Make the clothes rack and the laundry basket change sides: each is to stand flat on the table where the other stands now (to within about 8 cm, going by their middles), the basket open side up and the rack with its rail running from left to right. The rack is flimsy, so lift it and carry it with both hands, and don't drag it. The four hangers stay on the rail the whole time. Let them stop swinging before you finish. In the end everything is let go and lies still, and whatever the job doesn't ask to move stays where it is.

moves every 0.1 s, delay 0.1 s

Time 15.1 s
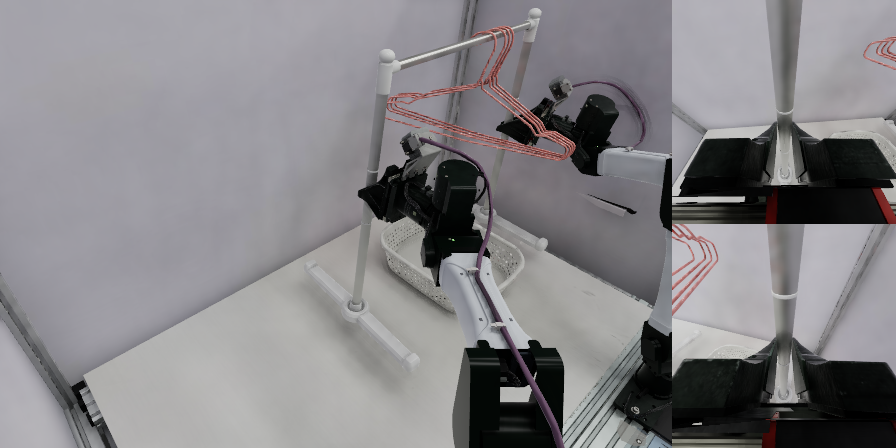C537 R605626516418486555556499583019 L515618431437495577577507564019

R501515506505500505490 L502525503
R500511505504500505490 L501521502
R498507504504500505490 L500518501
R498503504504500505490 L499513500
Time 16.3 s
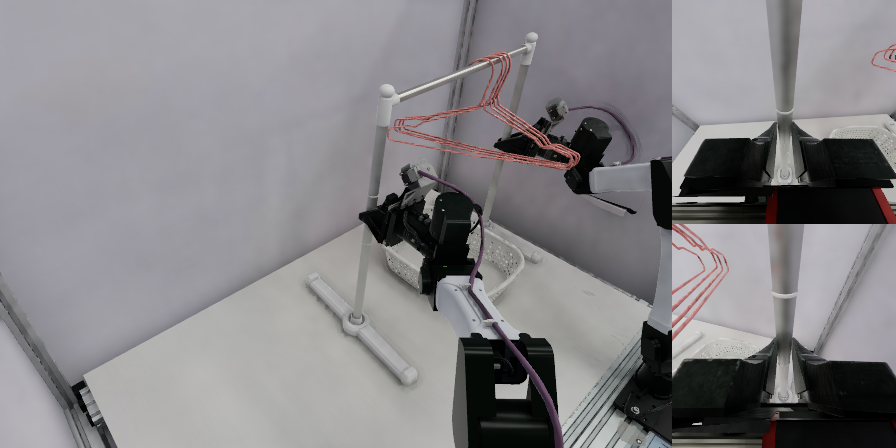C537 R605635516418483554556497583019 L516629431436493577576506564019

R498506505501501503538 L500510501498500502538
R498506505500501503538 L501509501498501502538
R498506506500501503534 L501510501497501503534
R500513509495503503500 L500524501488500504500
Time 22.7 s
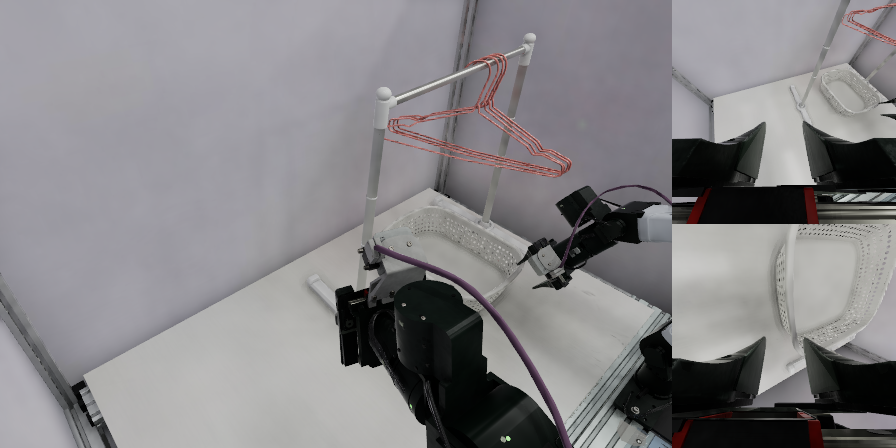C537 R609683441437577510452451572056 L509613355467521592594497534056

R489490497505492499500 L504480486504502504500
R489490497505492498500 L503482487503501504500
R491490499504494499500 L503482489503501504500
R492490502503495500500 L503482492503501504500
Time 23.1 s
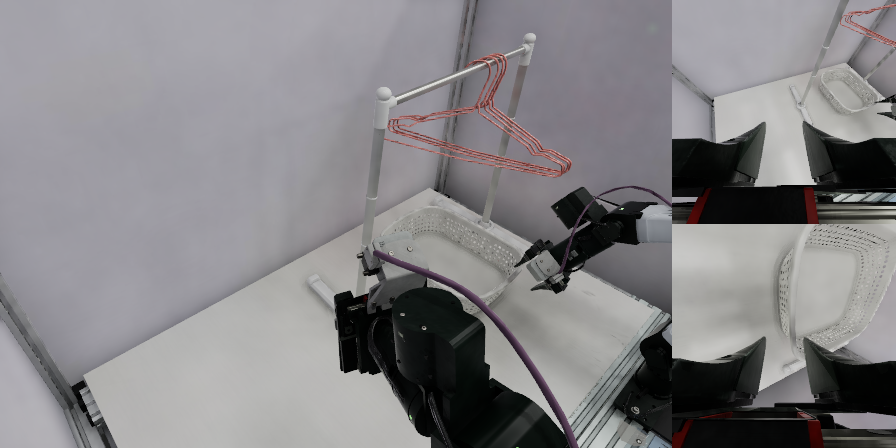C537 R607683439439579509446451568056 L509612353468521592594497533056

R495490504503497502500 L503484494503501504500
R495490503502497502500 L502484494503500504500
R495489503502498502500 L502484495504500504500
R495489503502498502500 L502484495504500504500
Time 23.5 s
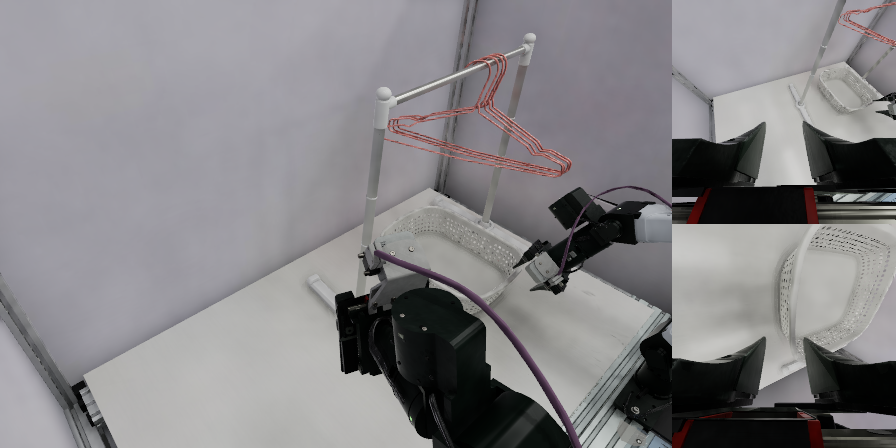C537 R606683439440579509445451567056 L510612352469521593594497533056

R495490503502498503500 L501485495504500504500
R496493501501498502500 L501488497503500503500
R498497499 L500493499
R498498499 L500497501
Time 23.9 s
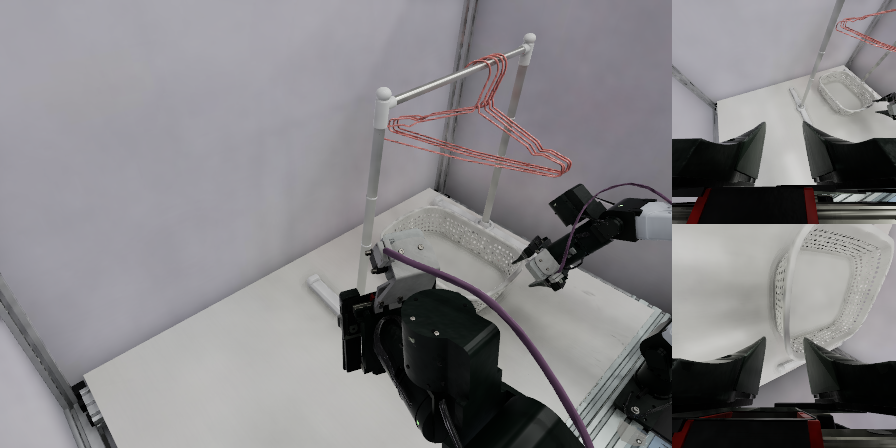C537 R606681440439579510444449566056 L510608351468517593595499533056

R498499499
hold
hold
hold
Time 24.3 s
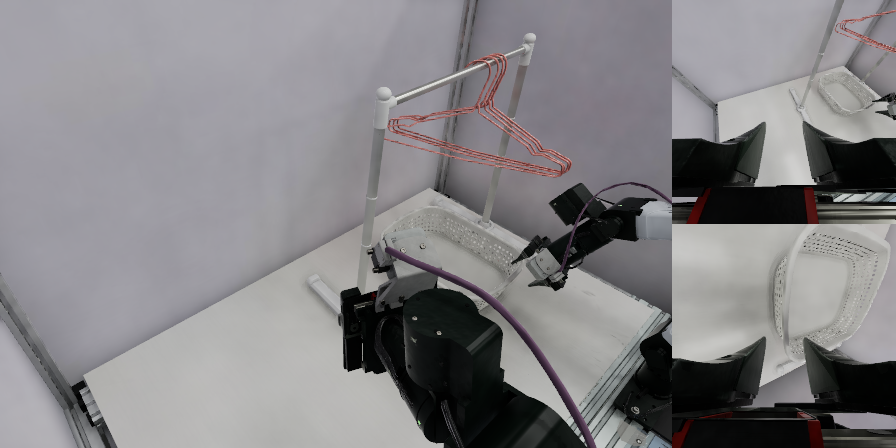C537 R605680439438578509444449565056 L510608351468517593595499533056

hold
hold
hold
hold
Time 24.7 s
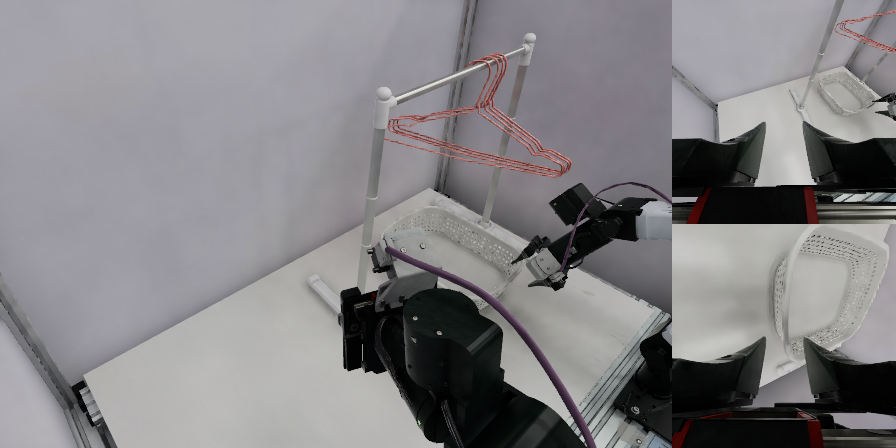C537 R605680439438578508444449565056 L510608351468517593595499533056

hold
L499501500
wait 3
R494510503
R488520506
R482530510
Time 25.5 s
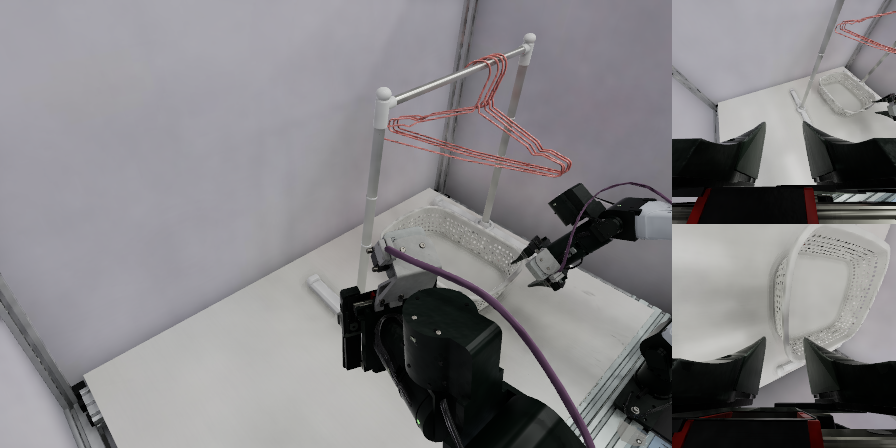C537 R604682440438578508444449565056 L510608351468517593595499533056

R479537511
R483535509501502500490
R486529509502502500490
R490518508503503501487
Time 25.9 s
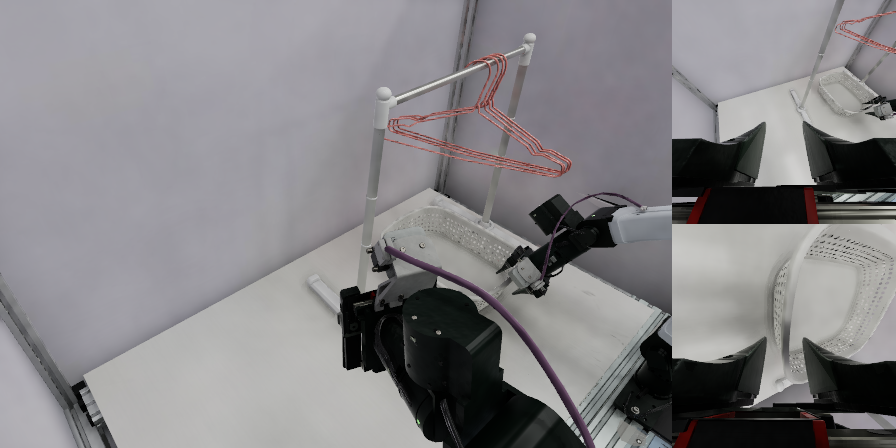C537 R598692442438579505443451565047 L510608351468517593595499533056

R494513506503503501493
R499510502502503500460
R502509499501502499460
R503509498501502499471
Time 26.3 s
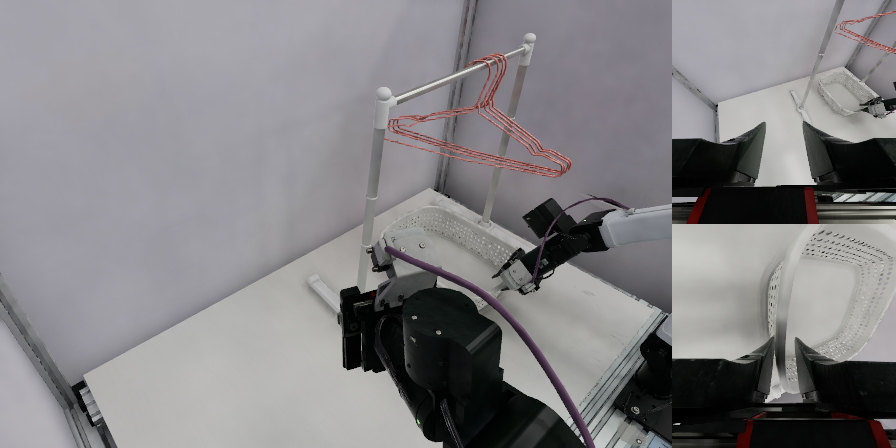C537 R596693444437577507444449566013 L510608351468517593595499533056

R502507499502501499488
R502506499502501499488
R502506499501501499488
R503501499
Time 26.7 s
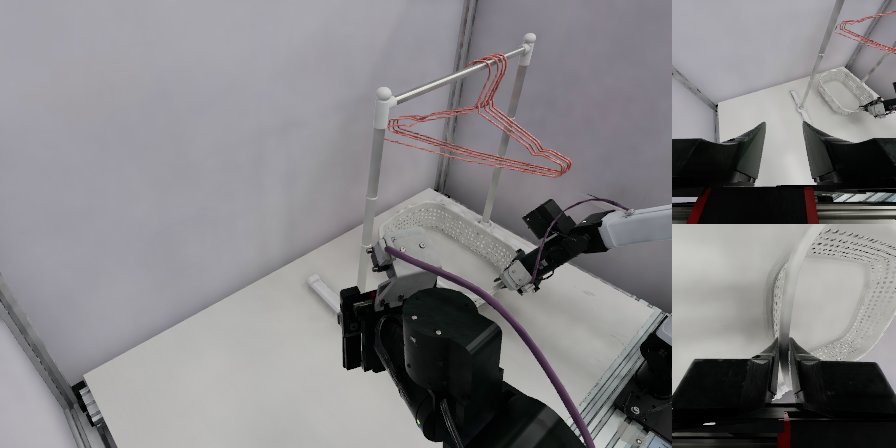C537 R596693444437577508445448565013 L510608351468517593595499533056

R504496498
R507487494
R510477491
R510474490
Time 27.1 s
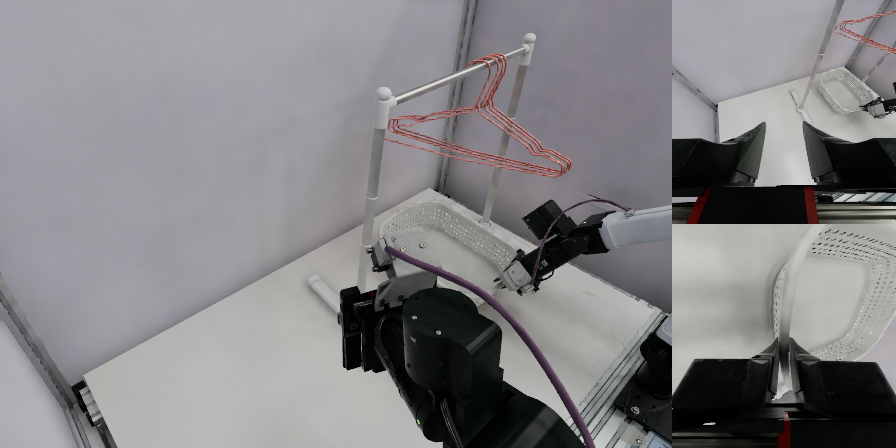C537 R597693443438578508444449566013 L510608351468517593595499533056

R506472494
R499474500503499502490
R495476505504499503490
R492476508505499504490
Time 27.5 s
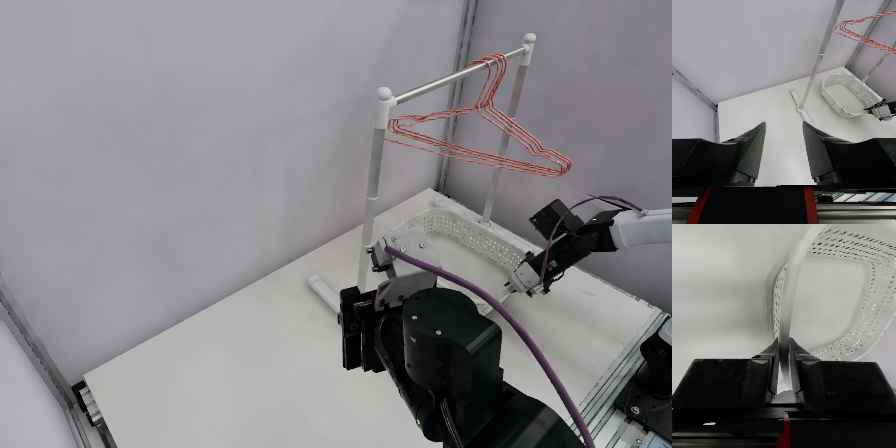C537 R601692439442581505443455568013 L510608351468517593595499533056

R491475509506499505490
R491476509506499505490
R491475509506499505490
R491477509506499505490
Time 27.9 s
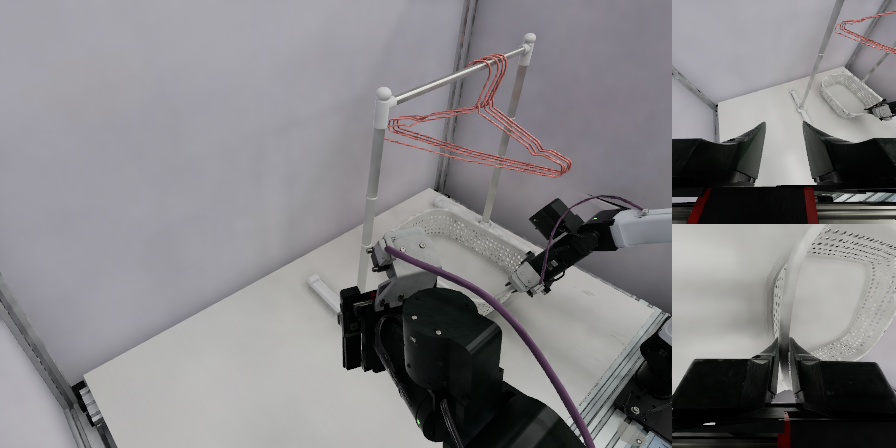C537 R601690440441581506443453568013 L510608351468517593595499533056

R492483507505499504490
R496493503502499502490
hold
R499502500
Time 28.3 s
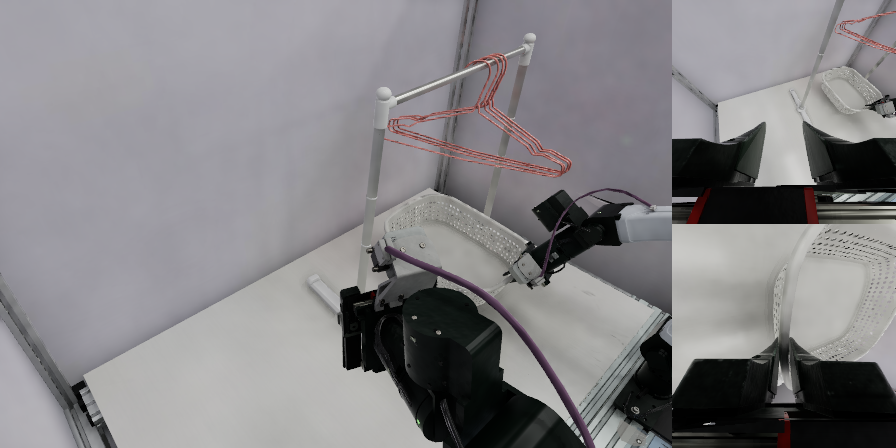C537 R599686441438578509445449566013 L510608351468517593595499533056

hold
hold
hold
hold
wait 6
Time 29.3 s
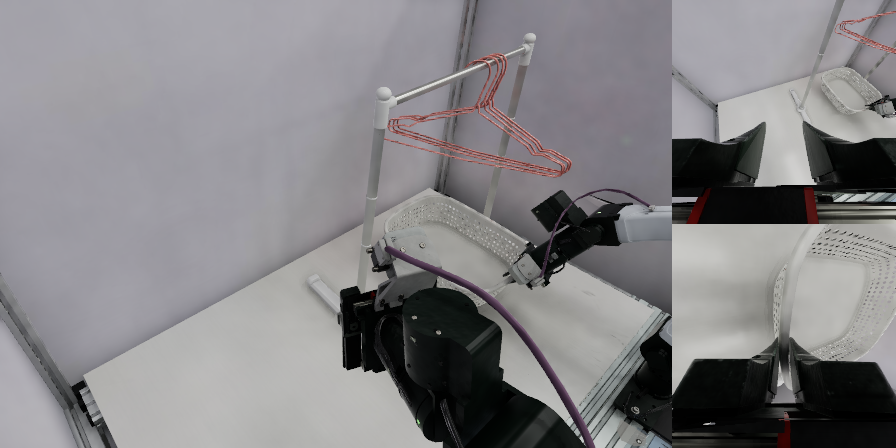C537 R599686441439579509444449566013 L510608351468517593595499533056

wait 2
R501499496
R502498492501498501490
R506495478502496501490
R510493465503493501490
R514494453503492500490
R517498448502493498490
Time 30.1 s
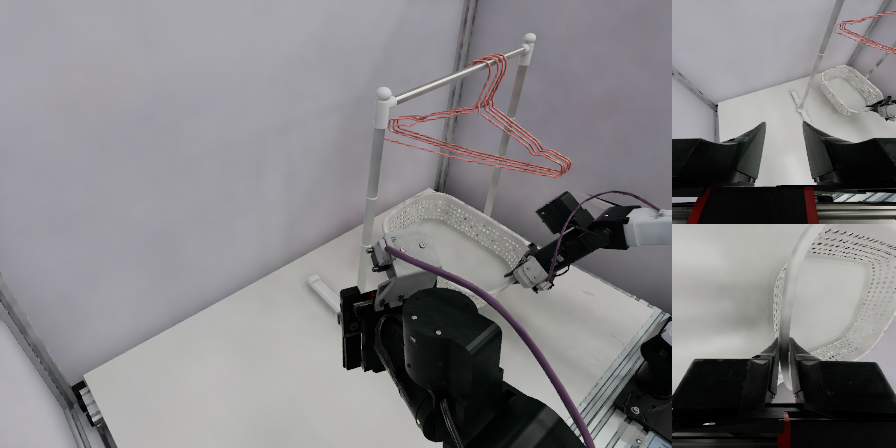C537 R598682435435575509443443559013 L510608351468517593595499533056

R519505447500494496490
R521509448499497495490
R522511451498500494490
R521512453497502494490
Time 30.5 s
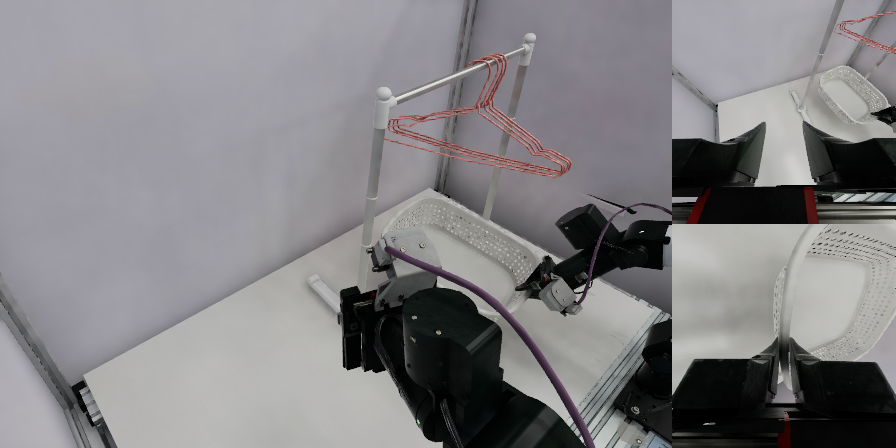C537 R599678418432573504437439548013 L510608351468517593595499533056

R519514469497505494490
R518515471496507494490
R516515470497509493490
R515514472497509494490
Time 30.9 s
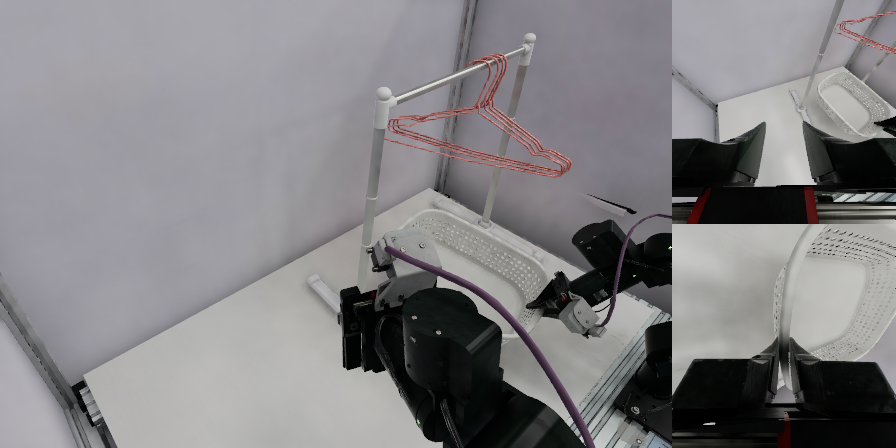C537 R600677406432573500436439547013 L510608351468517593595499533056

R512513469497510495490
R511513474498514496490
R507514473498517496490
R503513470498516497490
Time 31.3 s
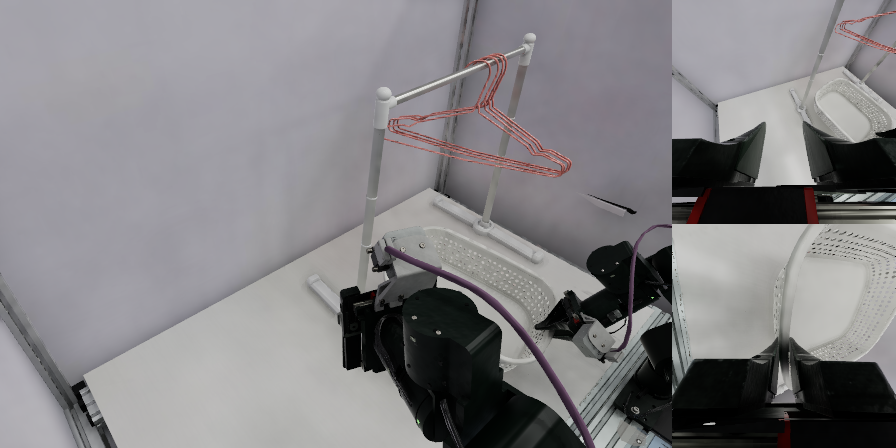C537 R599677390432573494433442545013 L510608351468517593595499533056

R503511488499518498490
R496508492499521501490
R489502490499522504490
R484499485500521505490
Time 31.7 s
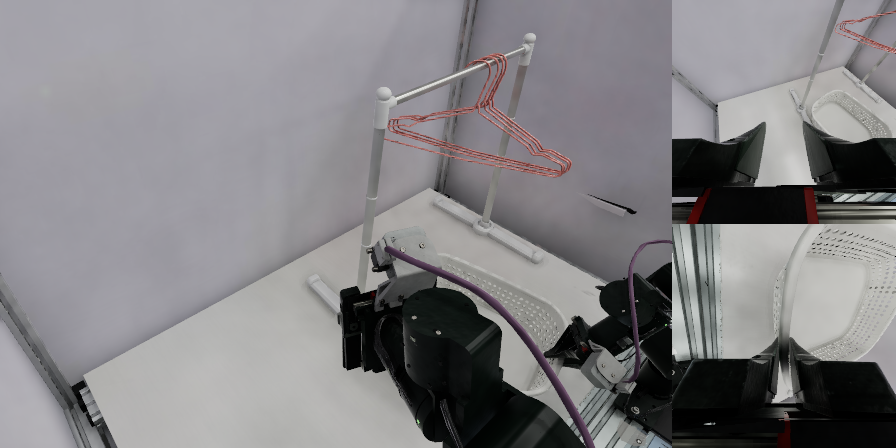C537 R599681380436577496433447551013 L510608351468517593595499533056

R478496479498519507490
R472490480497521510490
R467488479496522511490
R473489488498519510490
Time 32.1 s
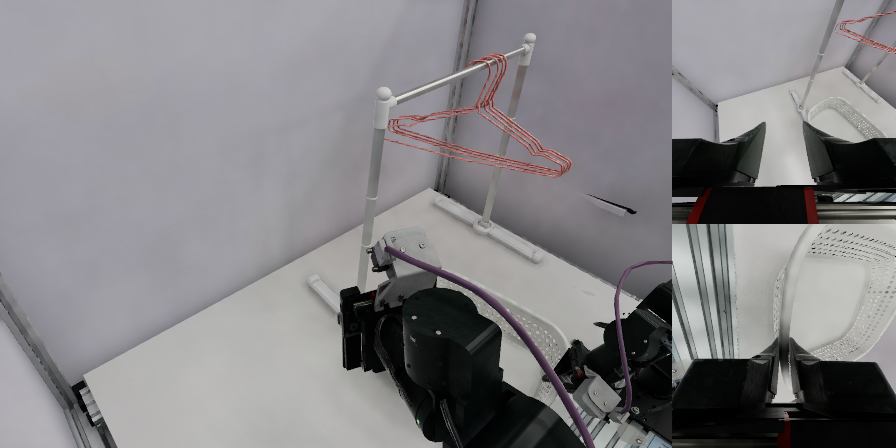C537 R594683368437577497435449557013 L510608351468517593595499533056

R472490489498518509490
R471491489499516509490
R466492483500515507490
R473493488500513507490
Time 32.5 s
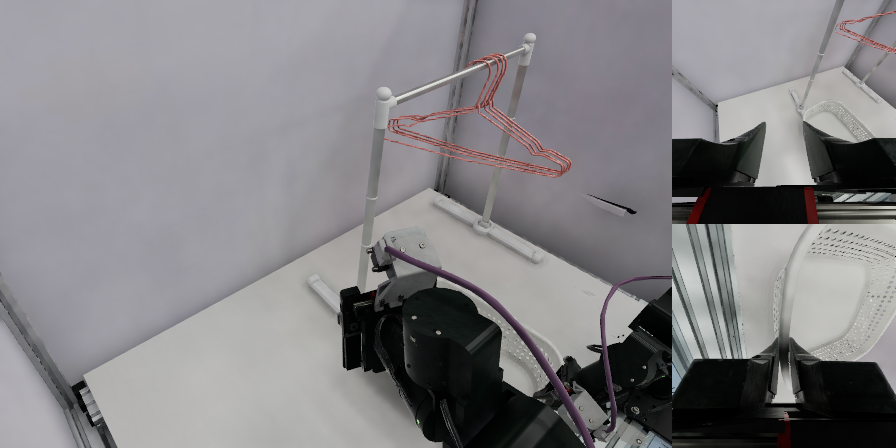C537 R586683360435576498441451563013 L510608351468517593595499533056

R471491490503506505490
R469491492506500503490
R471491493508499502490
R472493497511492500490
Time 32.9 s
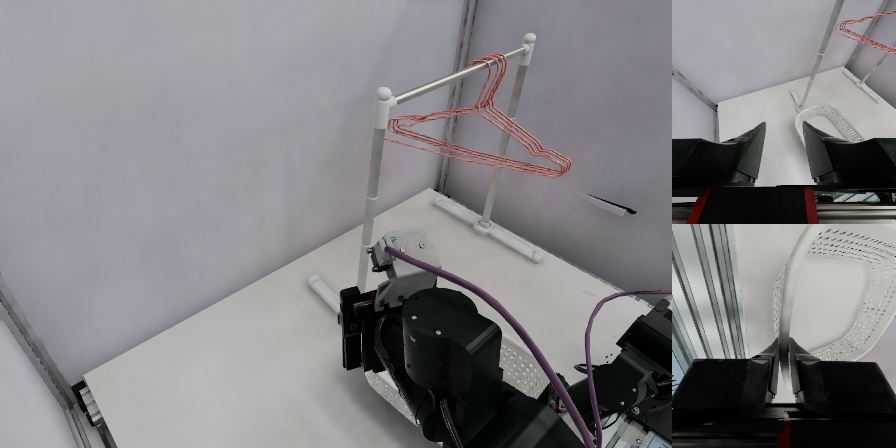C537 R577682352435576497440451563013 L510608351468517593595499533056

R477494503513487498490
R475494509514482497490
R474494514516479496490
R469496523516479495490
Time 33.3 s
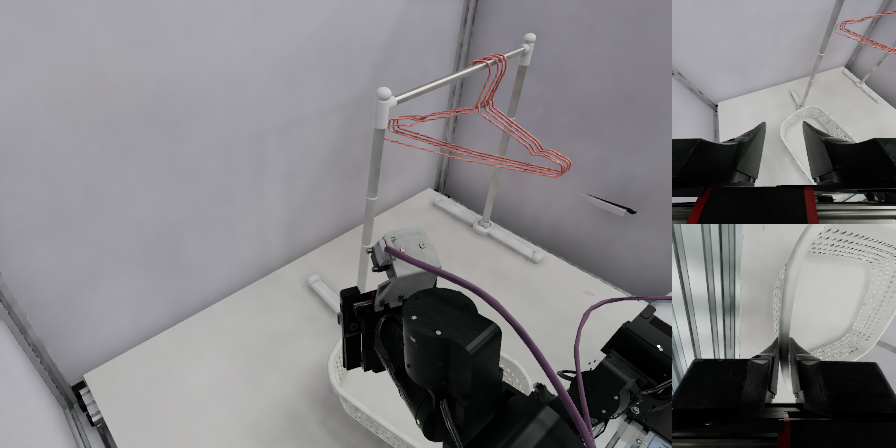C537 R569680348437577490429448548013 L510608351468517593595499533056

R464498526516478494490
R472500523514483495490
R471501523511487496490
R471501523509491496490
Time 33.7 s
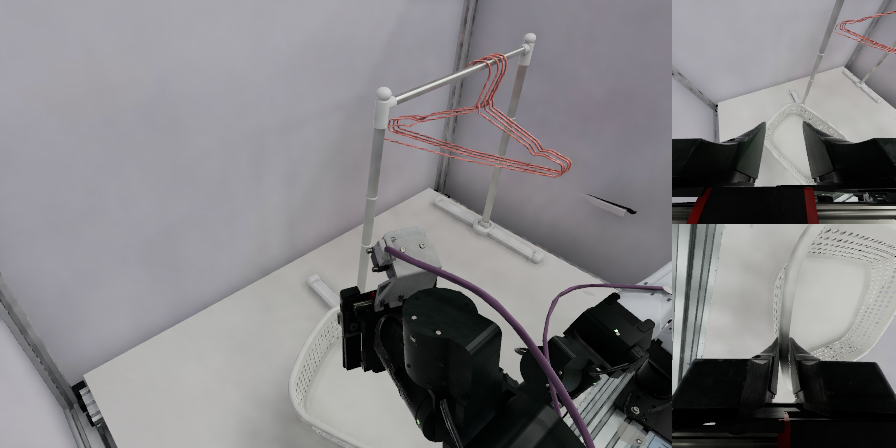C537 R558680353442580485420447529013 L510608351468517593595499533056

R463501525507493496490
R471500525506497497490
R472501525504500498490
R473502523503501497490
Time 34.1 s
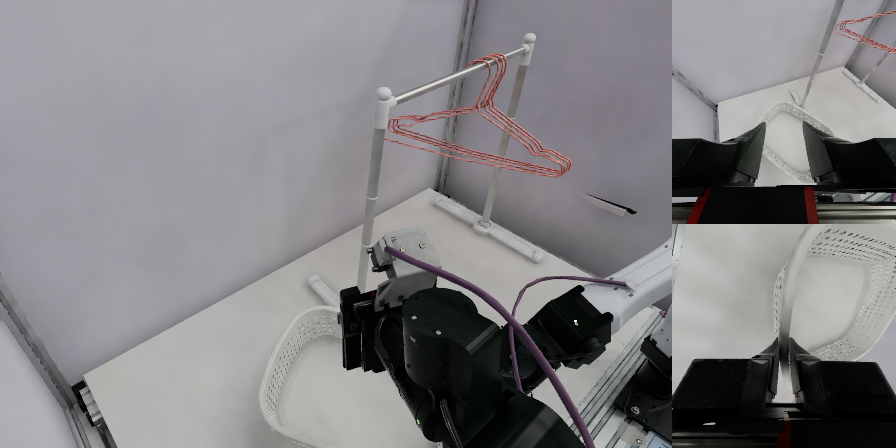C537 R547680356444581483417448522013 L510608351468517593595499533056

R464502523502503497490
R471502523502504498490
R473504525501505498490
R473505524500506497490
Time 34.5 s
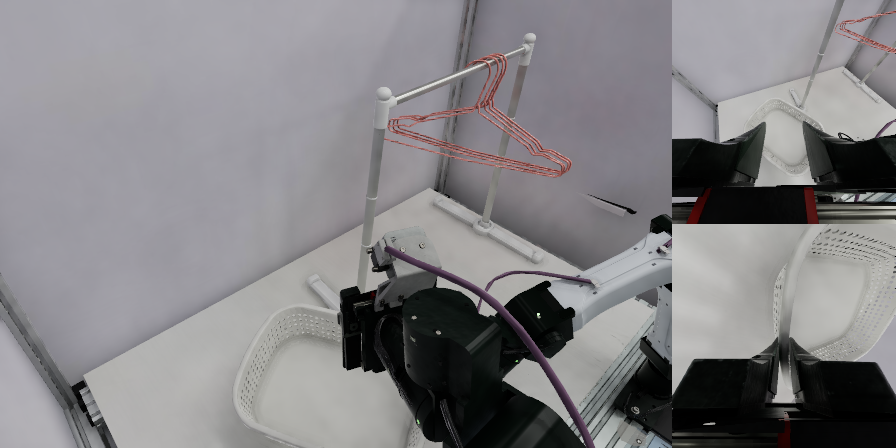C537 R536681359445581482417449523013 L510608351468517593595499533056

R464505525499507498490
R471504523500507498490
R474507525500508498490
R475509524500509497490
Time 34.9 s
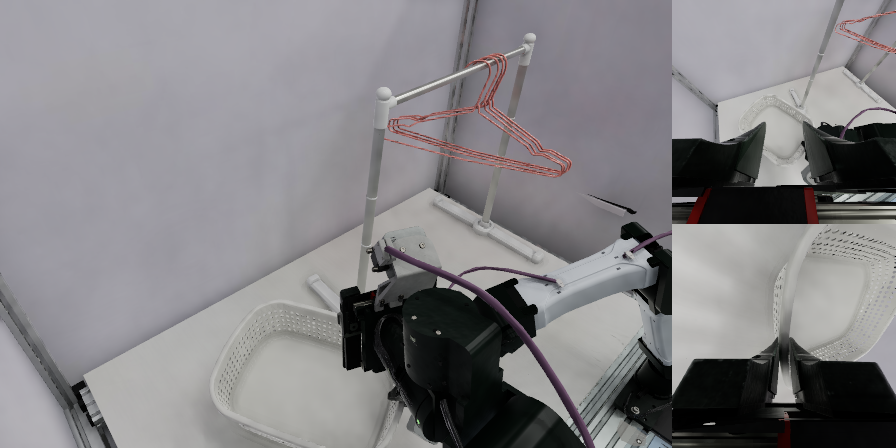C537 R525683363444581481418450528013 L510608351468517593595499533056

R467511524498510498490
R476509523499510498490
R482513523498510497490
R487513522498510496490
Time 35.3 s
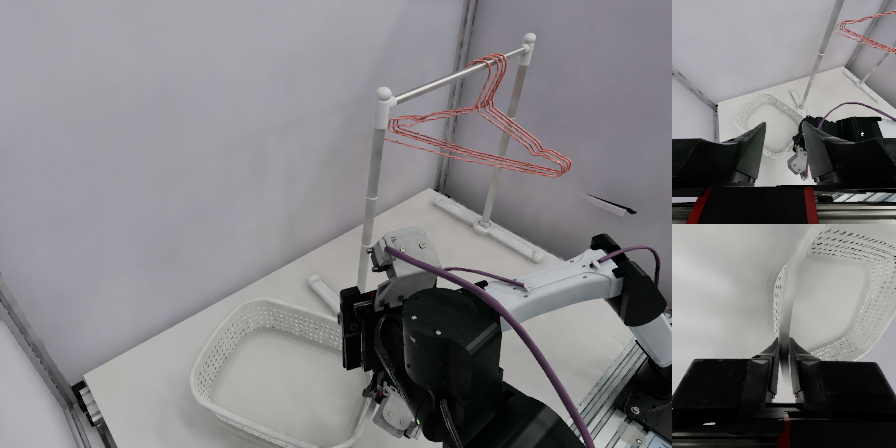C537 R514686366443580481419451532013 L510608351468517593595499533056

R484512519498510497490
R486511519498510498490
R493512519499509497490
R497511517500509497490
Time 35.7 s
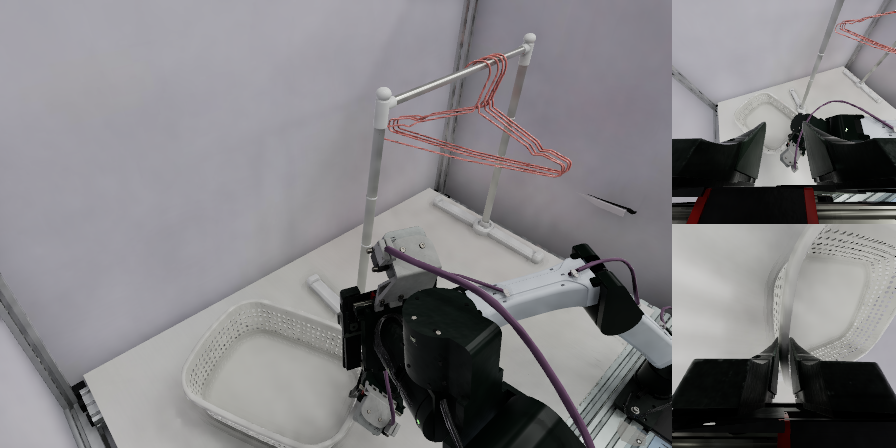C537 R509691368443580481420452536013 L510608351468517593595499533056

R498509516500508498490
R498508515500508498490
R498507516500507499490
R497507516500507499490
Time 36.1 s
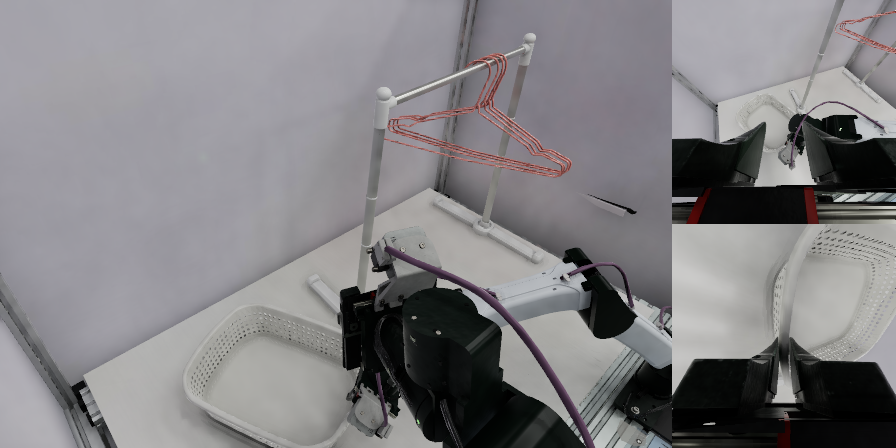C537 R508693368444580481420453538013 L510608351468517593595499533056

R499510516501507499490
R499512516501507498490
R500512516502507498490
R501511516502507498490
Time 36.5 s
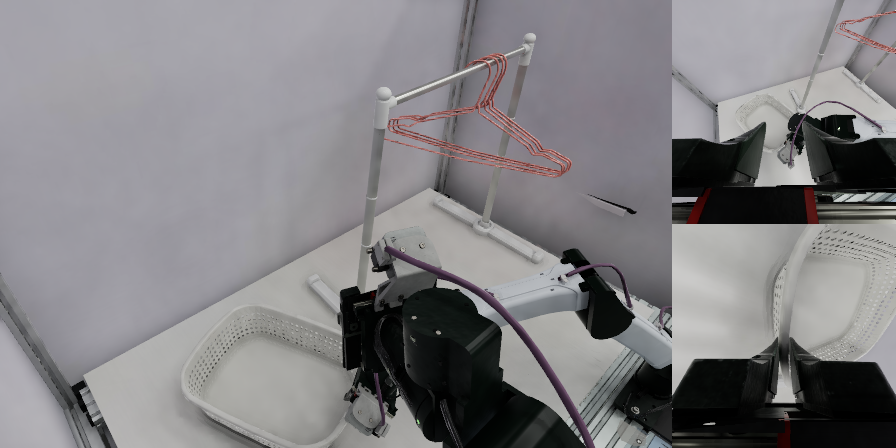C537 R507693368443580480421453538013 L510608351468517593595499533056

R502511516502507498540
R502511516502507497540
R503512516502507497540
R507514516502507495517
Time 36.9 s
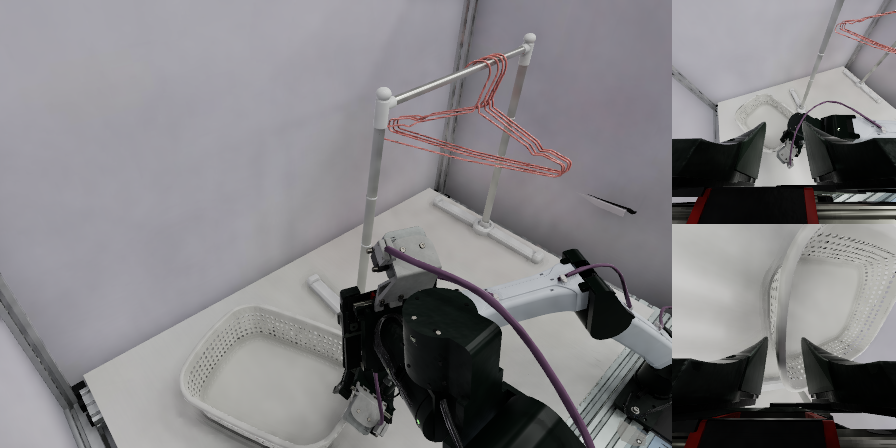C537 R505692368441578480422451539053 L510608351468517593595499533056

R508514515501506495513
R508511511501505495507
R508510506500503495500
R508510501500501496500
